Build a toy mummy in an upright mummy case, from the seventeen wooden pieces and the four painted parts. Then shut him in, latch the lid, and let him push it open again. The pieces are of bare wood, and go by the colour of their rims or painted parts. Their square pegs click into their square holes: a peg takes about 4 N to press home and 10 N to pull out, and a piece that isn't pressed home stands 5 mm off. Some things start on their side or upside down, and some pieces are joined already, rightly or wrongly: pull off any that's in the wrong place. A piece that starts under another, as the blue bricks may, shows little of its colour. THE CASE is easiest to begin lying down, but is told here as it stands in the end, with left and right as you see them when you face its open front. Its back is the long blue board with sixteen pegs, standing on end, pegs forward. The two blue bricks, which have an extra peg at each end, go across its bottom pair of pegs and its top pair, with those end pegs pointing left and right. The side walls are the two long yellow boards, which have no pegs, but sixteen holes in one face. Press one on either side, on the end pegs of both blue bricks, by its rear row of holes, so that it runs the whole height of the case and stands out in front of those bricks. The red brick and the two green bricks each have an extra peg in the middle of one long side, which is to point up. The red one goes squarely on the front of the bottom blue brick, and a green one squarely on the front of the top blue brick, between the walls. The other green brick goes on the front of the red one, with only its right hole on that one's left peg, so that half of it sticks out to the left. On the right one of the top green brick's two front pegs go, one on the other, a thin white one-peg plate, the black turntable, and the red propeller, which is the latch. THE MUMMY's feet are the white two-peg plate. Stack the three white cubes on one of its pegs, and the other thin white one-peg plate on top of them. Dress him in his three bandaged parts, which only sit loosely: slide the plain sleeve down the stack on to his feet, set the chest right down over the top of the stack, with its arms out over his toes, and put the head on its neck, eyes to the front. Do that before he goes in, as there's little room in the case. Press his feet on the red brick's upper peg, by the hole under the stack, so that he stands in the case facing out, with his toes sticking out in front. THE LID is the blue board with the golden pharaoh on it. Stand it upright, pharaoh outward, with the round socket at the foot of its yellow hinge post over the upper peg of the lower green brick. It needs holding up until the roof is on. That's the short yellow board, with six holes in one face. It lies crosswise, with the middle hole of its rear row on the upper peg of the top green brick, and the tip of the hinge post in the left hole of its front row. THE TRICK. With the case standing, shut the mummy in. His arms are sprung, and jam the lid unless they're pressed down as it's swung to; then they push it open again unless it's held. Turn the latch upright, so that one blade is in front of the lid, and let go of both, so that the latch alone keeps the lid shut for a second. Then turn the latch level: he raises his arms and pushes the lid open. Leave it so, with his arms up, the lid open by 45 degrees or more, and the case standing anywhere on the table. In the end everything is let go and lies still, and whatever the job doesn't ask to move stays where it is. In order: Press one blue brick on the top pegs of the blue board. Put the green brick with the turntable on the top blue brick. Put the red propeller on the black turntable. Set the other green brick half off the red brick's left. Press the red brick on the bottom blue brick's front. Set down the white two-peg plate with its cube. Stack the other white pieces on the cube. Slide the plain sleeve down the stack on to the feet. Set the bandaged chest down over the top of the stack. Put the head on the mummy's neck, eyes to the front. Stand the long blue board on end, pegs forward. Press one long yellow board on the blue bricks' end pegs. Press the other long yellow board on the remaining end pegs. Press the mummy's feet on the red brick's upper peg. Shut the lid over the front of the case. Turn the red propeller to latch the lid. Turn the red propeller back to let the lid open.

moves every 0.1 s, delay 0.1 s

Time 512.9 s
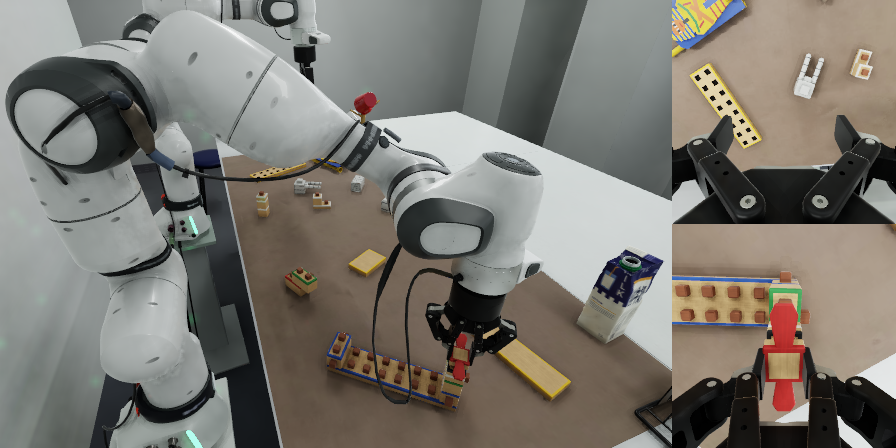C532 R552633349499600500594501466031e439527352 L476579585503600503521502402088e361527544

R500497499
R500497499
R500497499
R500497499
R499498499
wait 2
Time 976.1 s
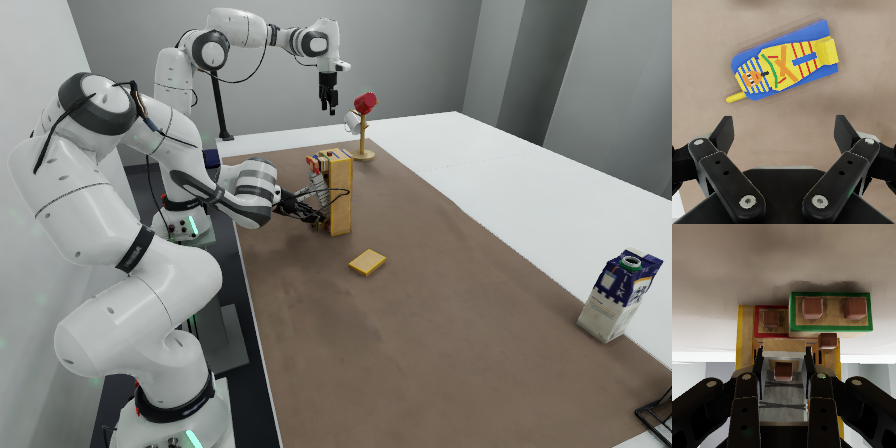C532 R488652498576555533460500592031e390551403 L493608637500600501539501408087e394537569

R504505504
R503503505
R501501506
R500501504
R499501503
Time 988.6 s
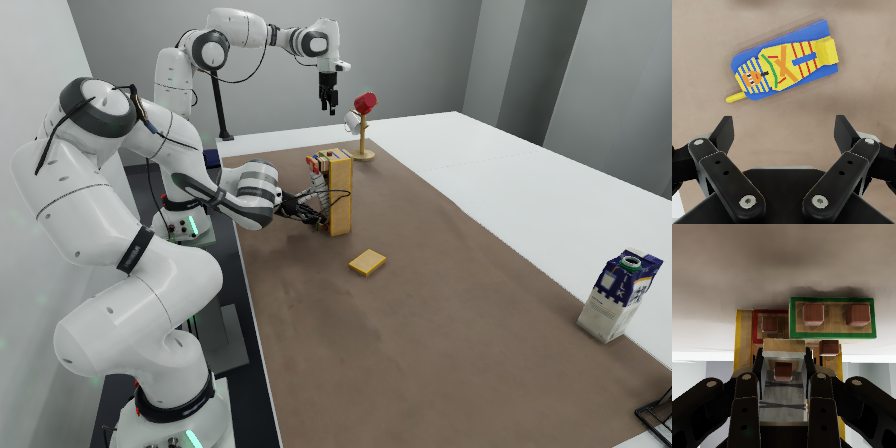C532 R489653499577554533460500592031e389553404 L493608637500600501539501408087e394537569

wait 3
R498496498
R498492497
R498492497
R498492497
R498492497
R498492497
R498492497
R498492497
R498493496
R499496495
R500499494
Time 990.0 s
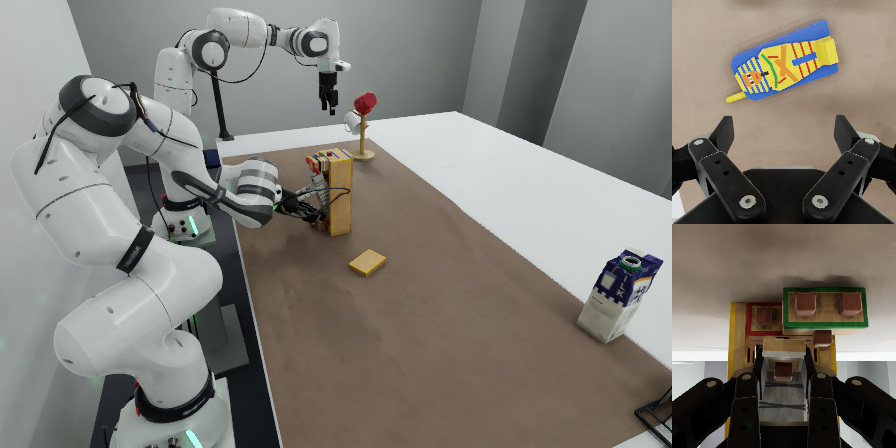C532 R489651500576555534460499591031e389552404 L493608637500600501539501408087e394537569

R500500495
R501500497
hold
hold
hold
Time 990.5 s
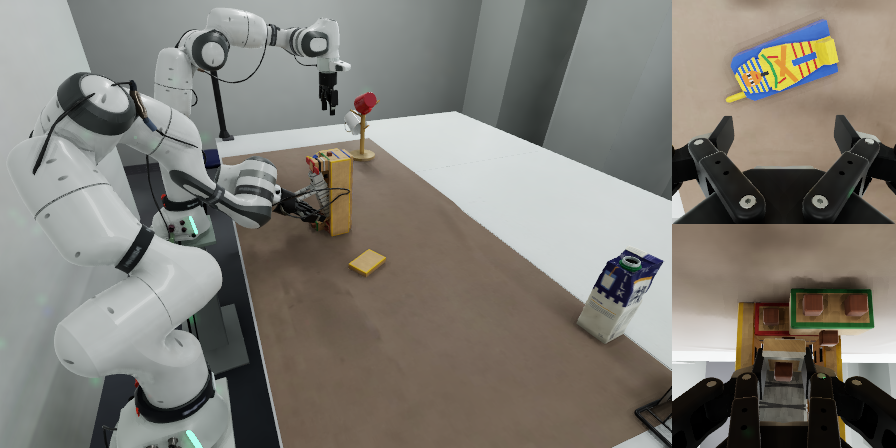C532 R488651498577555533460500592031e390551402 L493608637500600501539501408087e394537569

hold
R501503502
R501506503
R502509503
R502509503
R502509503
R502509503
R502509503
R502509504
R502507504
R502503505
R501501505
R500501504
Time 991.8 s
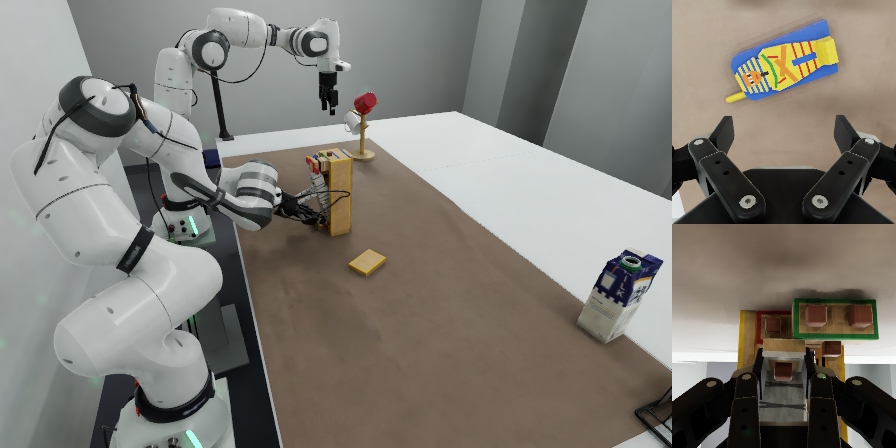C532 R489653498577555533460501592031e389552404 L493608637500600501539501408087e394537569

R499501503
R499501502
R499501501
hold
R498496499
R497492498
R497492498
R497492498
R497492498
R497492498
R497492498
R498492498
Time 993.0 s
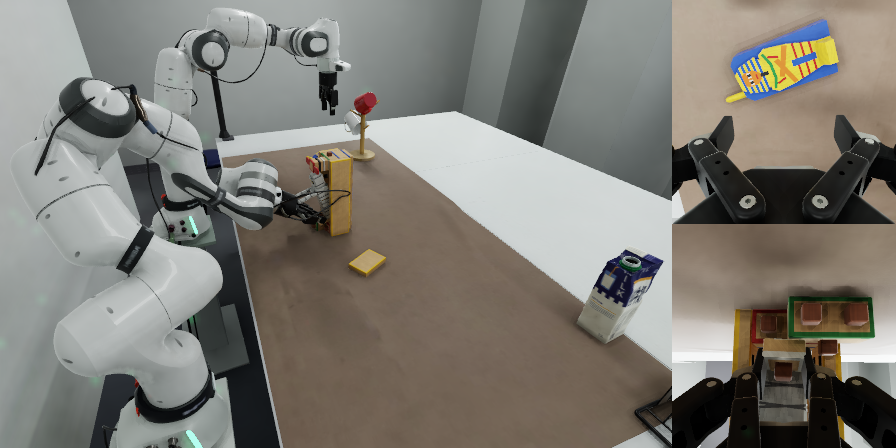C532 R489653499577555534460500592031e389553404 L493608637500600501539501408087e394537569

R499493497
R500496496
R500499495
R501501495
R501500496
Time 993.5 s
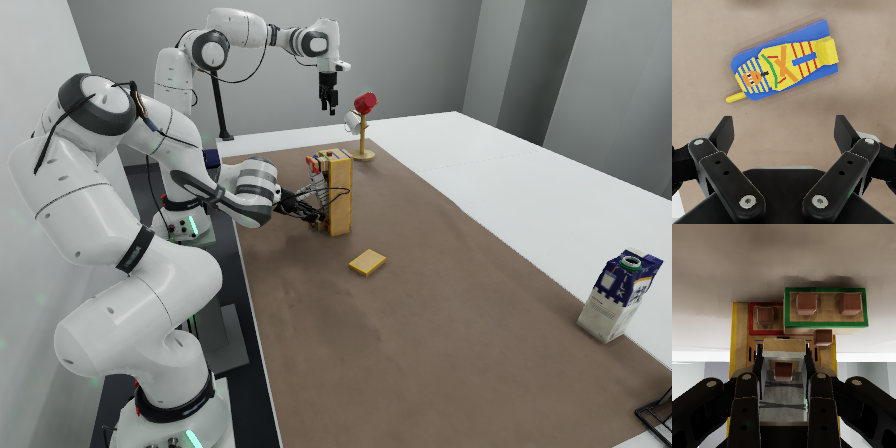C532 R488651499576555534460500591031e390551403 L493608637500600501539501408087e394537569

R501500497
hold
hold
hold
hold
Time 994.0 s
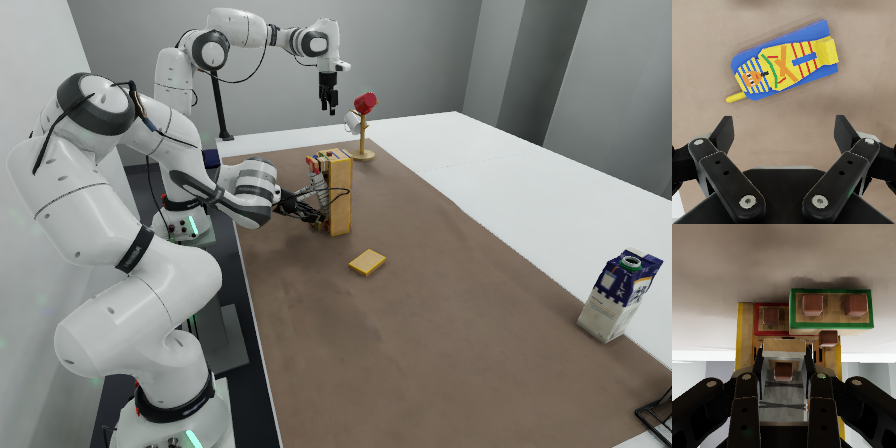C532 R488651498577555533460500592031e389551403 L493608637500600501539501408087e394537569

R501503501
R501506502
R501509503
R502509503
R502509503
R502509503
R502509503
R502509503
R502509503
R502507504
R501504505
R501501506
R500501504
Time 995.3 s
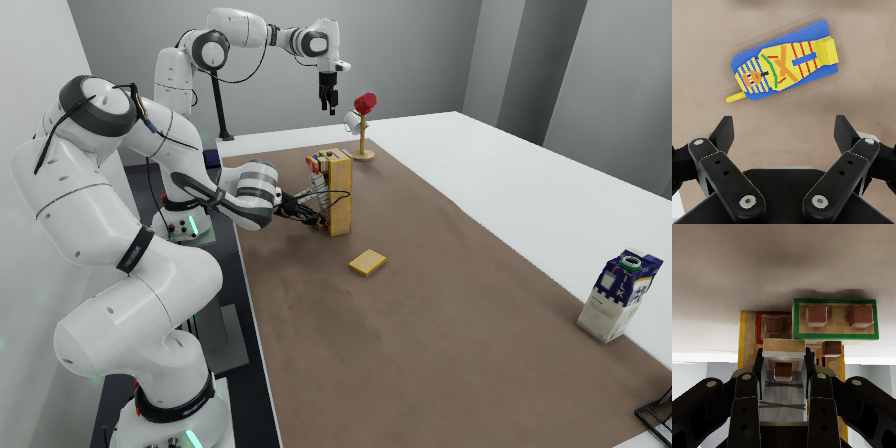C532 R489653498577555533460501592031e389552404 L493608637500600501539501408087e394537569

R499501503
R499501502
hold
hold
hold
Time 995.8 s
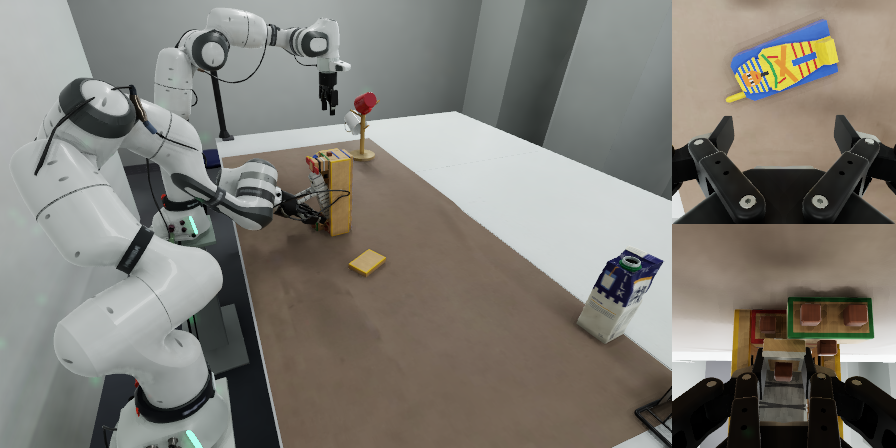C532 R489653499577554534460500592031e388553404 L493608637500600501539501408087e394537569

R498490497
R497479494500499501490
R497479494
R496480494
R495485493
R495489492
R496489492
R497490494
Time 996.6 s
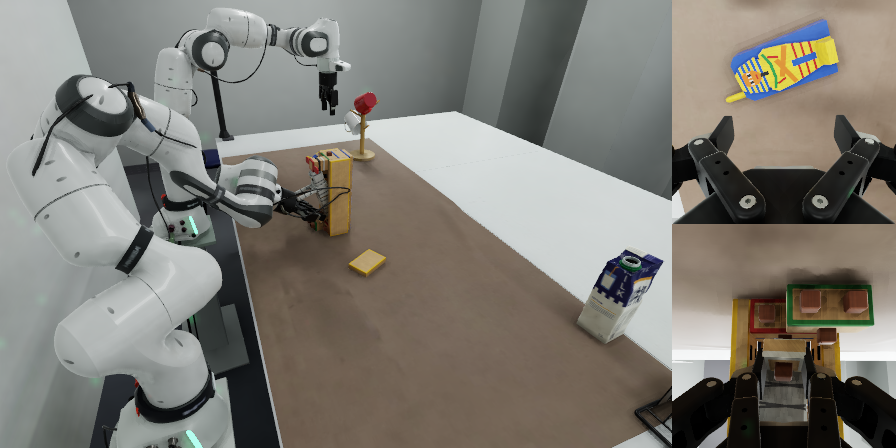C532 R489650499576555534459500591031e389551403 L493608637500600501539501408087e394537569

R499492497
R500495499
R501498501
R501499502
R501501501
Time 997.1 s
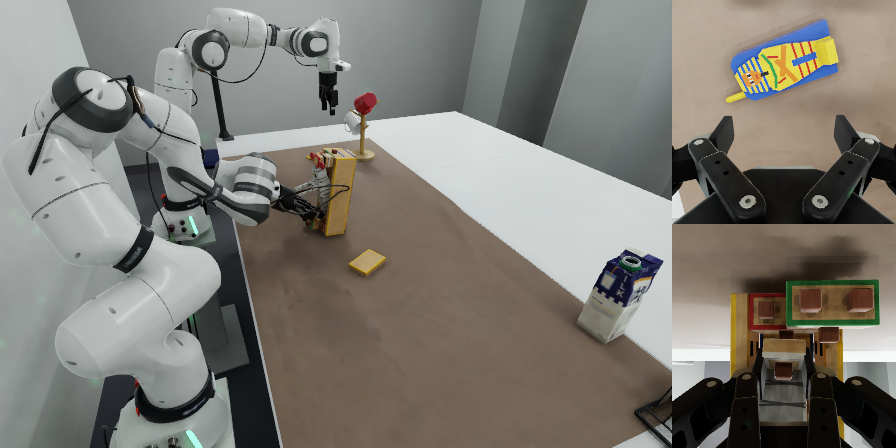C532 R488647497576556534459499591031e391548399 L493608637500600501539501408087e394537569

R501501502
R501501502
R499502501
R496503499
R493504498
R490504496
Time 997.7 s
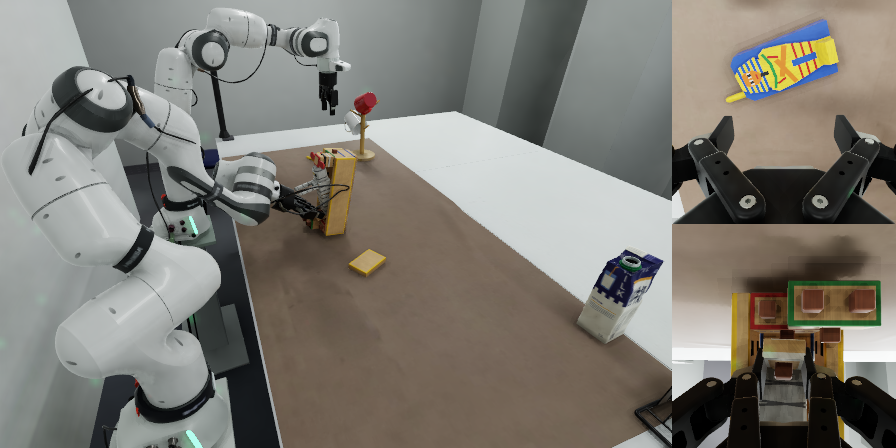C532 R487647497576555534459500591031e390547399 L493608637500600501539501408087e394537569

R489505494
R488506493
R489506492
R489506492
R491505492
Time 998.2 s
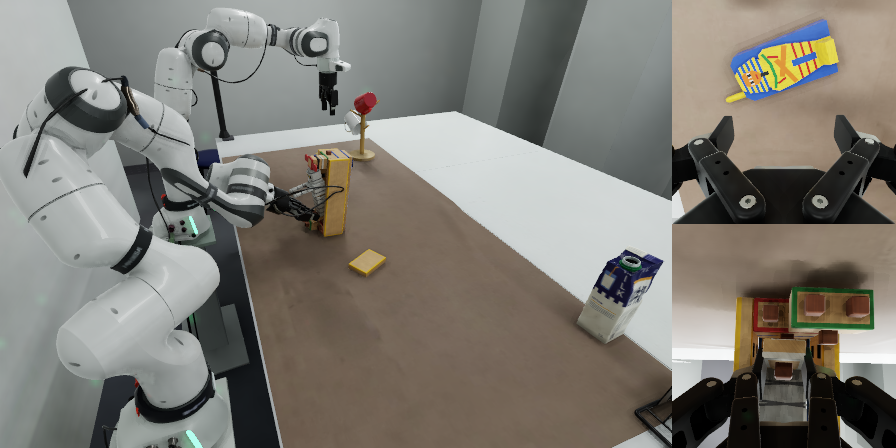C532 R483649496576555534458501591031e389547397 L493608637500600501539501408087e394537569

R492505492
R494504493
R495503494502502501490
R491502491501501502490
R487501489500500503490
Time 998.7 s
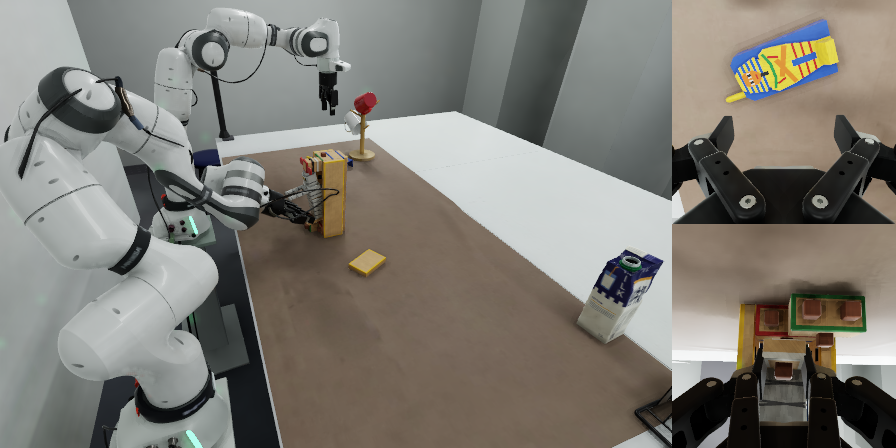C532 R480650495576556535458501591031e387547396 L493608637500600501539501408087e394537569

R487500489500500504490
R485500489500501505490
R487500490499501506490
R488501491498501507490
R490501491498501507490
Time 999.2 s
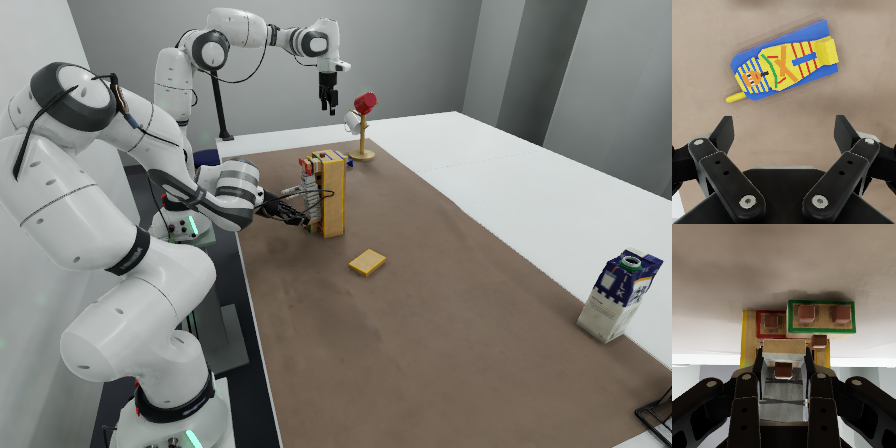C532 R476650492574557535457501590031e388544392 L493608637500600501539501408087e394537569

R490501492498501507490
R489501492498502506490
R488502492498502506490
R490503493498502505490
R493503494498502504490
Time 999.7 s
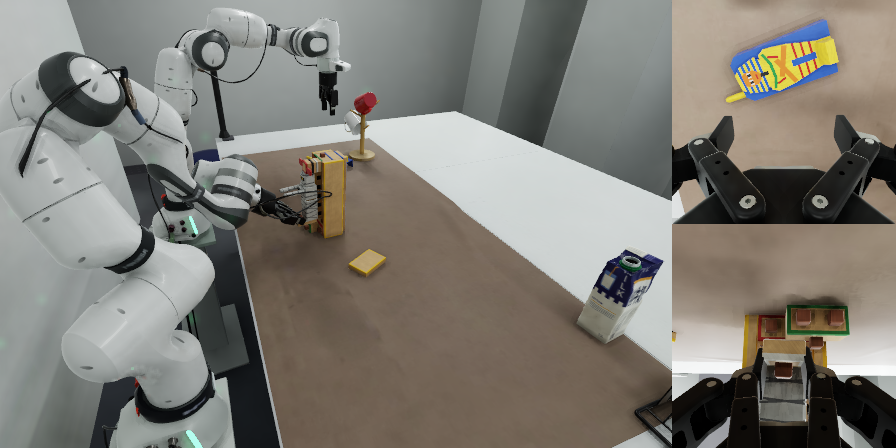C532 R473649491571561534457500590031e393539388 L493608637500600501539501408087e394537569

R496503495499502503490
R497503496499502503490
R498503496
R498503496
R498503497
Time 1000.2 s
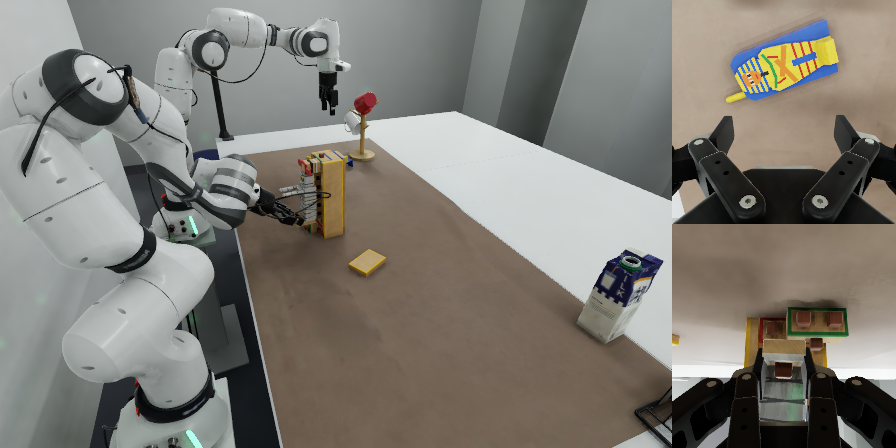C532 R472649490570563533458500591031e395538387 L493608637500600501539501408087e394537569

R497503498
R497503498
R498502499
hold
hold
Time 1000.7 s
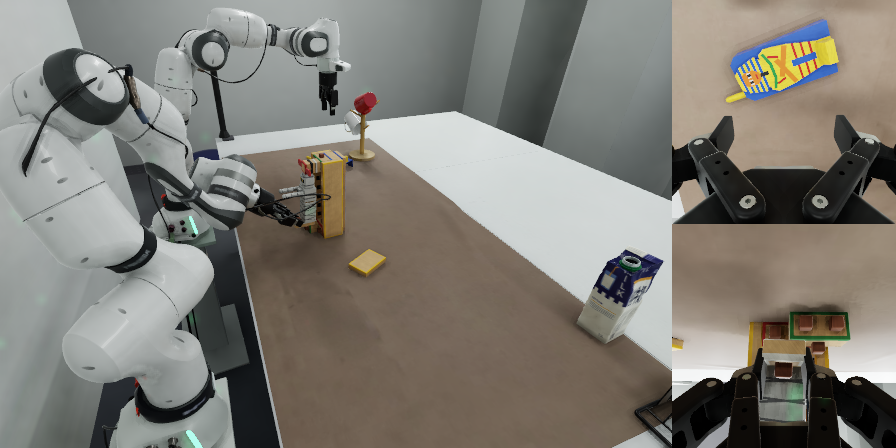C532 R471650489570564532458500591031e395538386 L493608637500600501539501408087e394537569

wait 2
R503501503501500497490
R506501505502500495490
R508502507503501493490
R511503510504501491490
R513504512505501490490
R515503514505501489490
R517502517505500490490
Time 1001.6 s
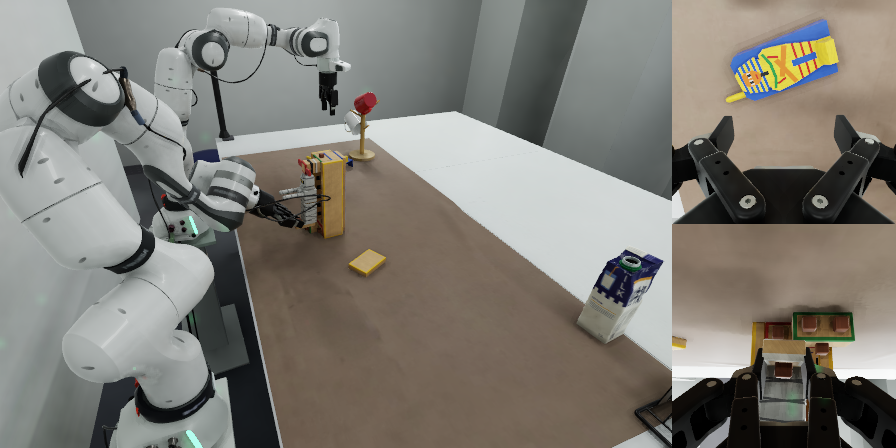C532 R473651489573561531460500592031e392540388 L493608637500600501539501408087e394537569

R517501518504499491490
R518501518504498493490
R517502517503498494490
R514502514503498495490
R513502514502498496490
